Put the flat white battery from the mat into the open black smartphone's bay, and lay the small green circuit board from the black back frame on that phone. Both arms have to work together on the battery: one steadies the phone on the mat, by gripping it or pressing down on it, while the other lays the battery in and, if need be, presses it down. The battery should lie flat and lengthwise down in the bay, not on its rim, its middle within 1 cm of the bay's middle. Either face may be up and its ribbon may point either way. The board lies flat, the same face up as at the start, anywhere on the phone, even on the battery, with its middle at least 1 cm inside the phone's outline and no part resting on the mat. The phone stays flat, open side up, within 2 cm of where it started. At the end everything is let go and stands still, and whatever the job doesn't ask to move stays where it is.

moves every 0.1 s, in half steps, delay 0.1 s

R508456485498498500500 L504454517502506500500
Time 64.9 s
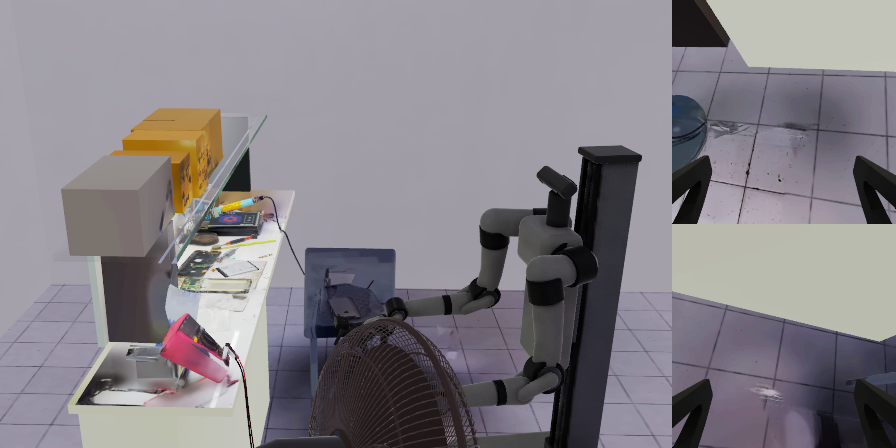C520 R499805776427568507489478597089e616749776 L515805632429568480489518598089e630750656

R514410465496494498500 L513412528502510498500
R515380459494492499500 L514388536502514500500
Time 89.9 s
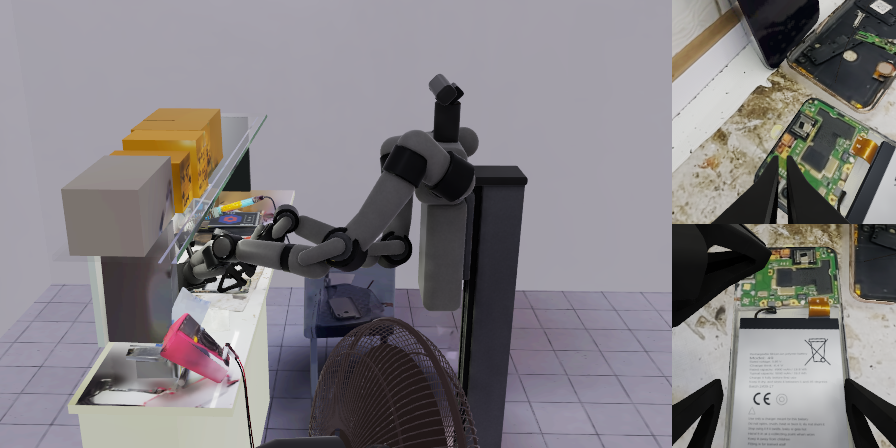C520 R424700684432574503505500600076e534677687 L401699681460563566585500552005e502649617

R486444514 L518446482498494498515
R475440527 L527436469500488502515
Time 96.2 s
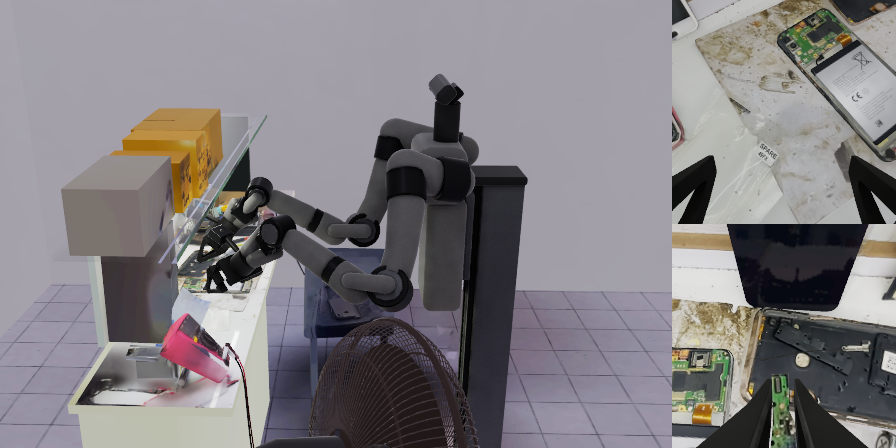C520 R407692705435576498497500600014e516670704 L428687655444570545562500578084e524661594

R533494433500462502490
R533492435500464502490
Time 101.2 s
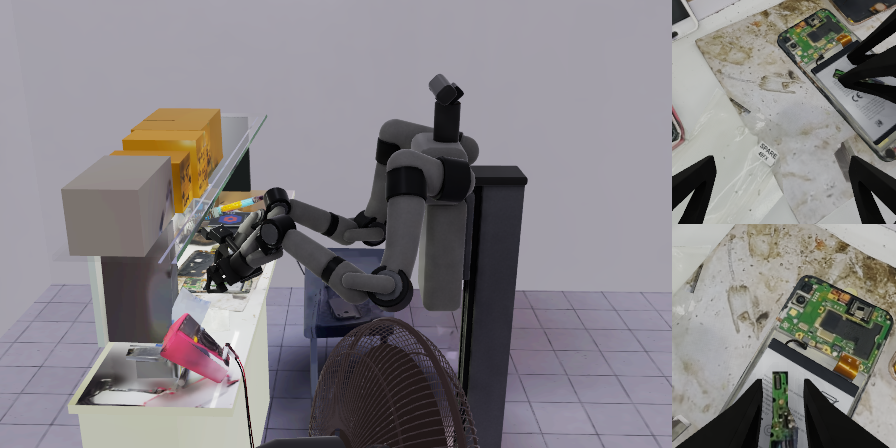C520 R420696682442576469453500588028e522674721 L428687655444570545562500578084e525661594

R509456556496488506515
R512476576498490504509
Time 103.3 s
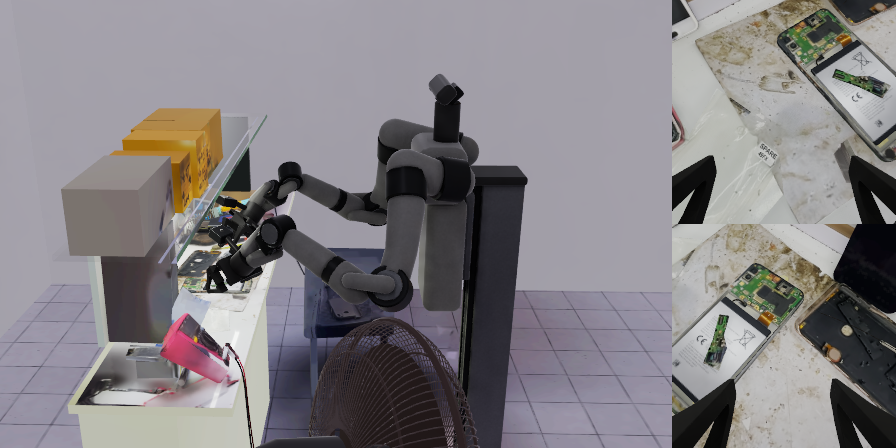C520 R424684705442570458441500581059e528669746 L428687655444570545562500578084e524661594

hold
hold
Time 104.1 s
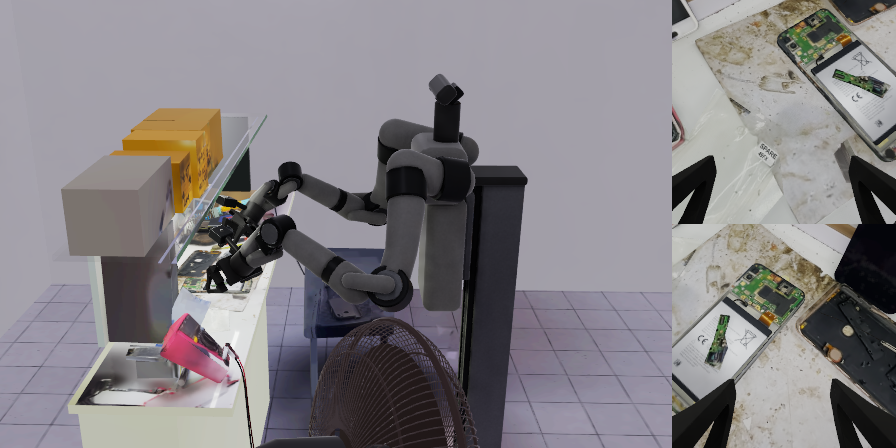C520 R424684705442570457441500581059e528669746 L428687655444570545562500578084e524661594

hold
hold
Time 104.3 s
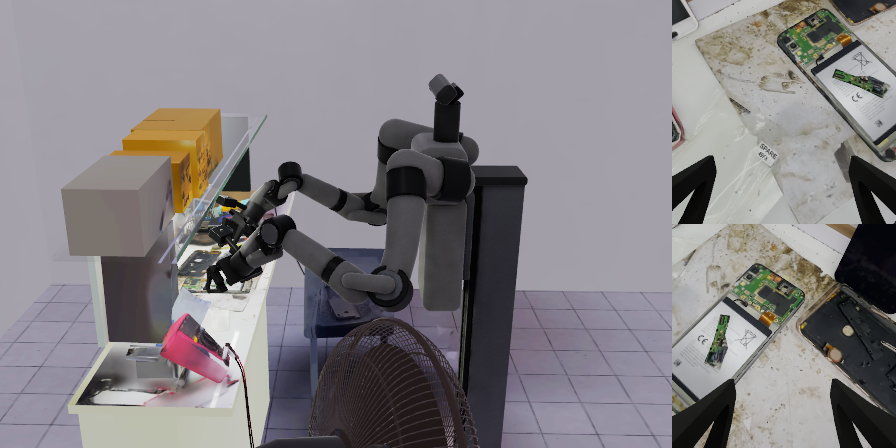C520 R424684705442570457441500581059e528669746 L428687655444570545562500578084e524661594

done
